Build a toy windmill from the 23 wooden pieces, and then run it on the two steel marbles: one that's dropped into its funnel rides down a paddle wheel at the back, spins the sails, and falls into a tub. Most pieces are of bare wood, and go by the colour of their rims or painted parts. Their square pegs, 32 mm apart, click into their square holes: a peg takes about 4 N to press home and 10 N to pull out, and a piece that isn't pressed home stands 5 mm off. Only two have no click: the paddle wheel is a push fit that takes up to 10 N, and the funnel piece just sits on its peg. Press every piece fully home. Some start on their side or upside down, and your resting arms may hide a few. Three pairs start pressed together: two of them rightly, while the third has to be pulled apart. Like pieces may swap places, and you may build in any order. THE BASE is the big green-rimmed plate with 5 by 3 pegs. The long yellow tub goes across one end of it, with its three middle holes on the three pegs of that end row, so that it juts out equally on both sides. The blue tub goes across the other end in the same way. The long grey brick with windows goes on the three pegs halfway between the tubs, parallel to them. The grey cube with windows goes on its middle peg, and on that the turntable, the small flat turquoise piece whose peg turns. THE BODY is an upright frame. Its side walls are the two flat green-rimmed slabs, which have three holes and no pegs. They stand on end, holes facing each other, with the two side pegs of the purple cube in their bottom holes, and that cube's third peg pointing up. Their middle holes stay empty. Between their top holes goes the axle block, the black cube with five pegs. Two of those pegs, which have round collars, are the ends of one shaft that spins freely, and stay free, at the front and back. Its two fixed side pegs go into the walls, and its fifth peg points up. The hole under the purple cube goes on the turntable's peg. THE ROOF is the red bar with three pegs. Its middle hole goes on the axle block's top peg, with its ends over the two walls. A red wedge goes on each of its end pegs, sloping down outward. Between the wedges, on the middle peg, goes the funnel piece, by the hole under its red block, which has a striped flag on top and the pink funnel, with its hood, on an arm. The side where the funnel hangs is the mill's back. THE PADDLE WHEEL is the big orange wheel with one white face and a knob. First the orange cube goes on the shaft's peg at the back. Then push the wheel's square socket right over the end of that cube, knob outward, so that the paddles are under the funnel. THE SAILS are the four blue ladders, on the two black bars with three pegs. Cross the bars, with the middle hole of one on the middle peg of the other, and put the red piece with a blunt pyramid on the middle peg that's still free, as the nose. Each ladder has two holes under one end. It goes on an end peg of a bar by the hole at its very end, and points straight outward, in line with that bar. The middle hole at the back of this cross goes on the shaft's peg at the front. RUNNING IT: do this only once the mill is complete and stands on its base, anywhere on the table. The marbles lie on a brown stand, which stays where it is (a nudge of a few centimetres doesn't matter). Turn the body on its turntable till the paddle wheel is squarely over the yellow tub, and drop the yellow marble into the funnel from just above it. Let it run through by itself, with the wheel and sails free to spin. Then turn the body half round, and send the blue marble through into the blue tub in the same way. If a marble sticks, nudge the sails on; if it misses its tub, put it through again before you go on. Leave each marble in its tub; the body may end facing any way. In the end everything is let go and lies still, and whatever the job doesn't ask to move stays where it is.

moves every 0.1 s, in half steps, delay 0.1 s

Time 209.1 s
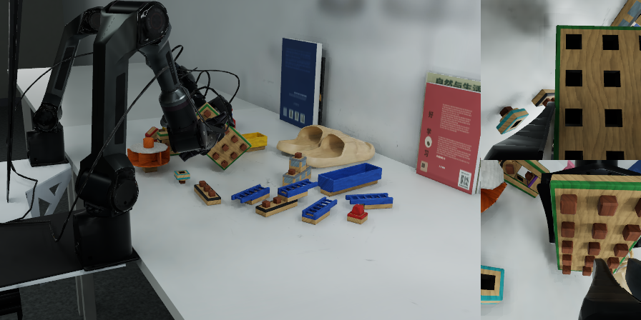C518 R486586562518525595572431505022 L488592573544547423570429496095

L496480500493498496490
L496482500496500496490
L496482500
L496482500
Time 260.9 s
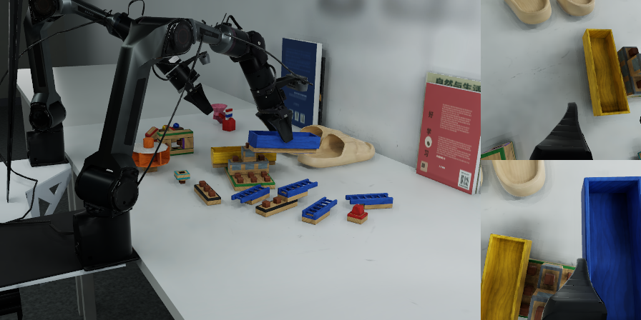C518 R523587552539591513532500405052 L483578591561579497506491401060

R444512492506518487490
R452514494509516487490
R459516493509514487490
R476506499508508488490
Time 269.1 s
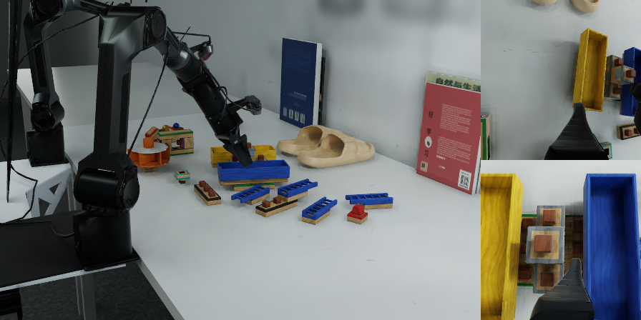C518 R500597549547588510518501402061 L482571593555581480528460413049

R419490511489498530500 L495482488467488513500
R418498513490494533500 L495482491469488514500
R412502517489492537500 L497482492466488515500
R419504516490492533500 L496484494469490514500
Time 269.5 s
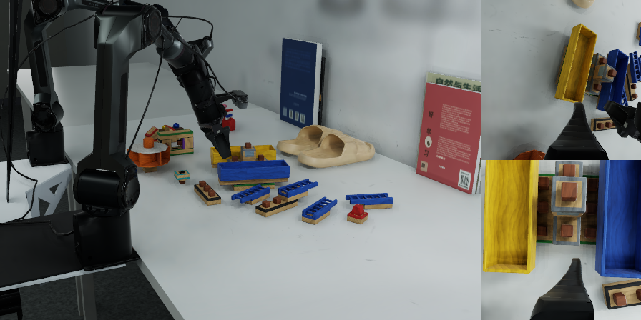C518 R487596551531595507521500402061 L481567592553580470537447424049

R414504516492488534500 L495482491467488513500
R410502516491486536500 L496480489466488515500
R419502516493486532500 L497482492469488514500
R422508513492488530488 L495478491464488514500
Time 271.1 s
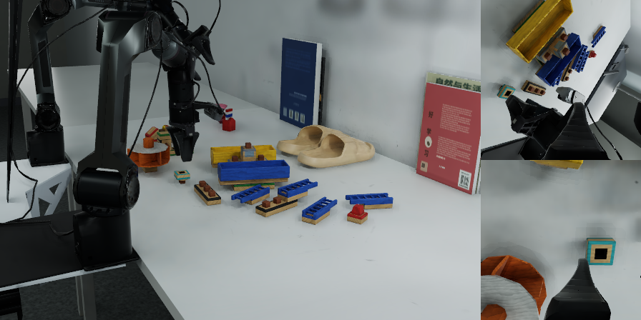C518 R466600555502600501533501406049 L480553591552561441563426479049

L498488495483498507500
L499490493484500505500
L499494493488500505500
L498498495491502505500
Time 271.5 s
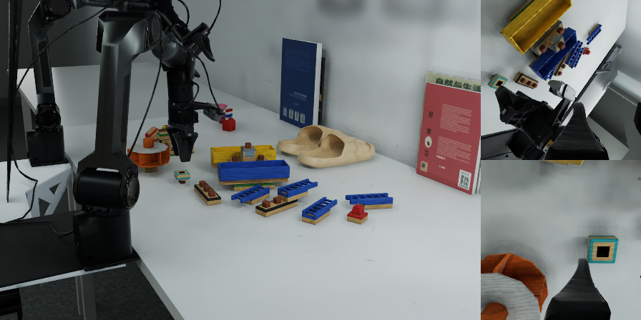C518 R465600555501600502533501406049 L480551591553558438565426487049

L498500495496502504500
L498500495496504503500
L498502495496504503500
L498502495496504503500
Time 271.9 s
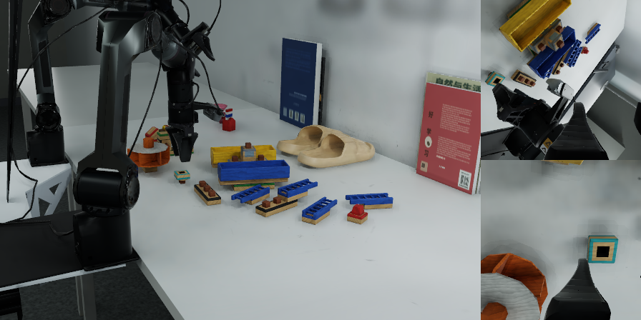C518 R465600555501600501533501406049 L480551591553558438566426487049

L500502496
hold
hold
hold
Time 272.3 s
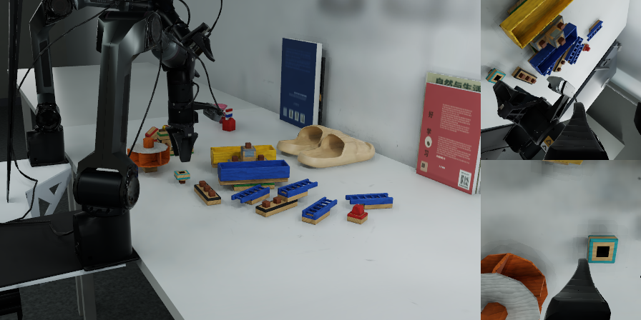C518 R465600555501600501533501406049 L479552590551557436567426488049

hold
R497518501
R497532501
R497538501501500503500
R500536504
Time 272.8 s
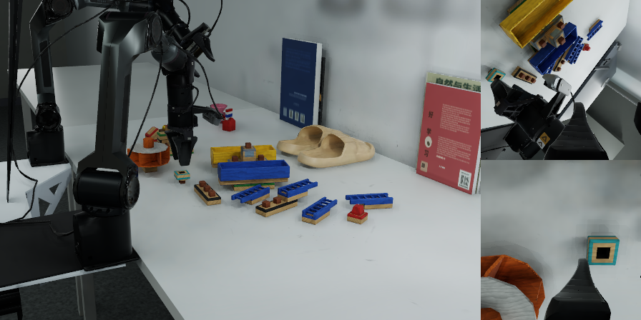C518 R465603554501600500534500406049 L479552590551557436567426488049

R502528505
R502524505
R502518505
R502516505
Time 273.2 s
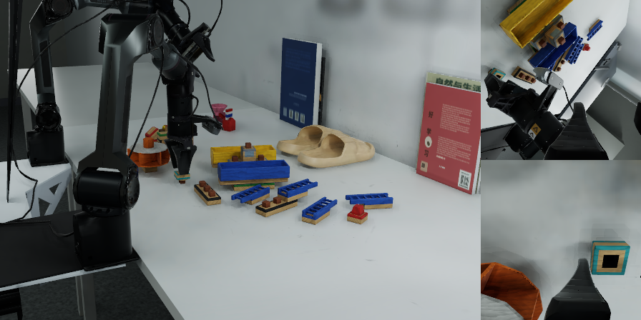C518 R464608554500600500534500406049 L479552590551557436567426488049

R502516505
R503514504
R503514504
R503512504
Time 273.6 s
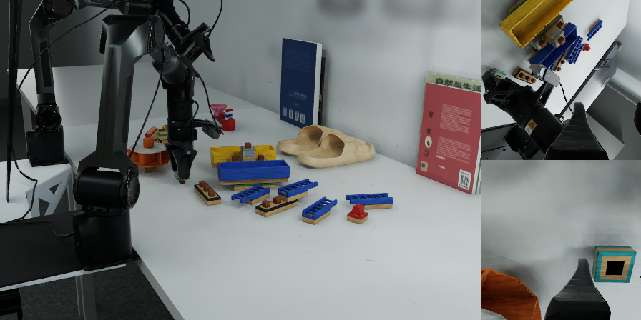C518 R464611554500600501534500406049 L479552590551557436567426488049

R503506504
R503504504
R503500504501500498460
R503500504501500498460
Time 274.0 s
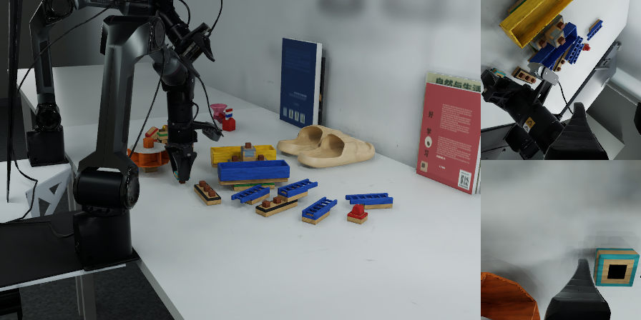C518 R464612554500600501534501406035 L480552590551557436567426488049

R503500504501500498466
R503500504502502501470
R503500504502502501470
R501500503500500500470
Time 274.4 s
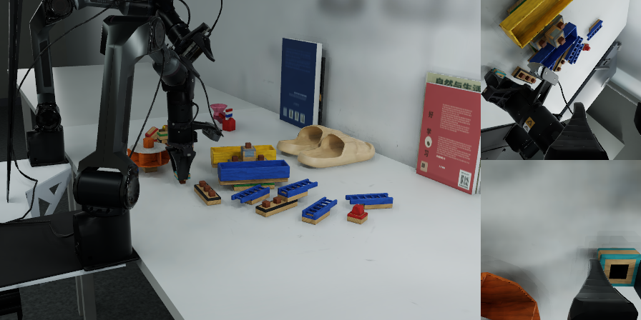C518 R464612554500600501534501406031 L480552590551557436567426488049

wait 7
R501484498503500499490 L499512488499502502500
R503466495 L497524479498506504500
R510444480509500500490 L496544462496510507500
R519422471516498499490 L493562447496514509500
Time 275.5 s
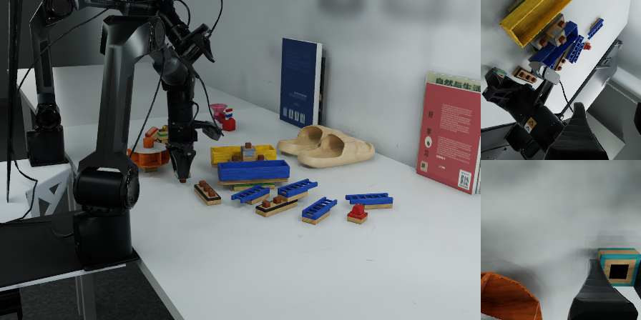C518 R465609555501600503534503406031 L479554588549557434567427486049

R516438472513498500490 L494550457496510507500
R511444472521496499490 L497548461496508507500
R508444475530494497490 L498550459496508507500
R505446494541494494490 L497548461496508507500
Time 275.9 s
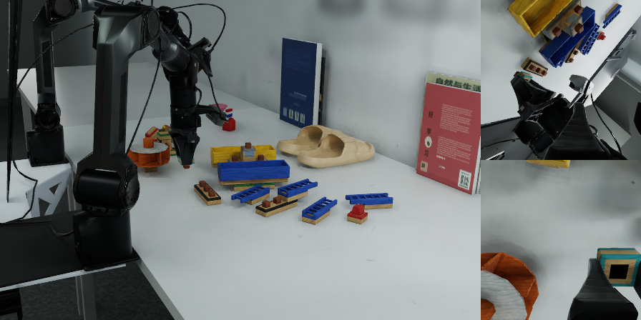C518 R467600550501599513535512407031 L478562581542557430569429484049

R504454520549492491490 L496542467497506505500
R500464536550494489490 L496526480
R499466542551494487490 L496514489
R501464543552498485490 L499510493
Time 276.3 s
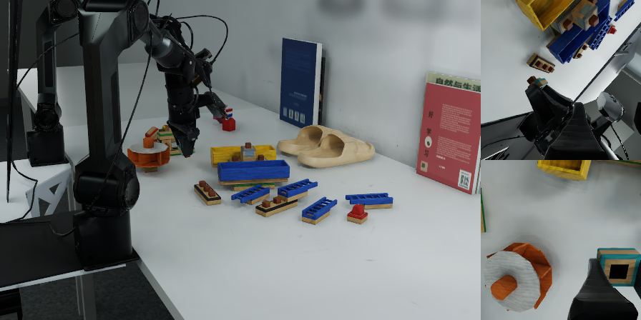C518 R467595555504592538539534414031 L478566578539557428570431483049

R501460543553498484490 L498508495
R505456540552500481490 L498508495
R506452537550502480490 L498508495
R510448529551504478490 L498506495
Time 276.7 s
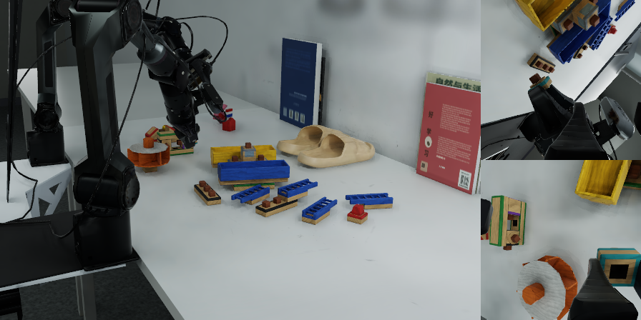C518 R469591562513578561542552425031 L478566577539557428570431483049

R513444524549506477490 L499504497
R519442516548508475490
R522440509546510474490
R529442501545514471490
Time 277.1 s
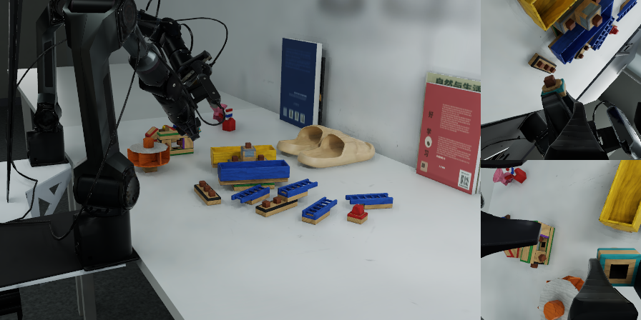C518 R471586566522561576545562436031 L477567577539558428570431483049

R532442494545516471490
R536452486542516469490
R538462481539516470490
R530486488528512478490
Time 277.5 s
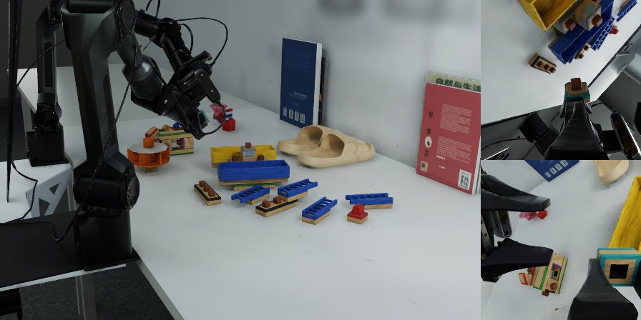C518 R478579565539536585551569448031 L477567577539558428570431483049

R517506497518506486490
R508516502508500493490
R504514502505498494490
R502512501504498496490
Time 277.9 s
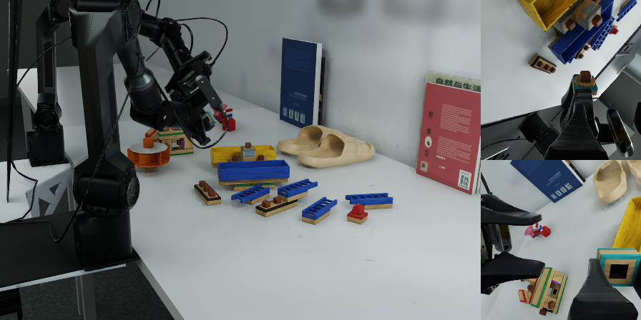C518 R481581565543528586552570451031 L477567577539558428570431483049

R502510501
R502510501
R500512500
R501510498501496498490
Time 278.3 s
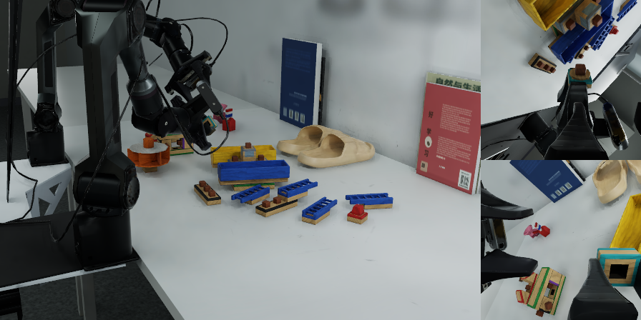C518 R481583566543527586552570451031 L477567577539558428570431483049

R499504497
hold
R499498497
R499498497
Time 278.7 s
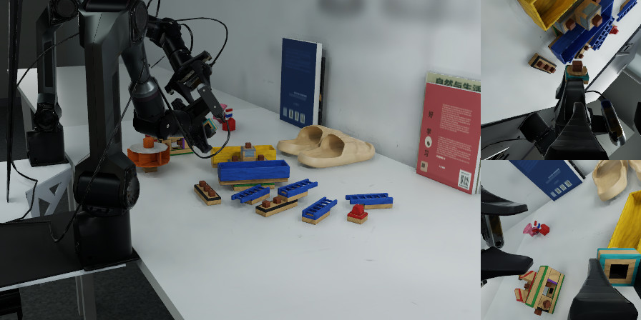C518 R481585566542528586552570452031 L477567577539558428570431483049

R499496497
R499496497
R499496497
hold
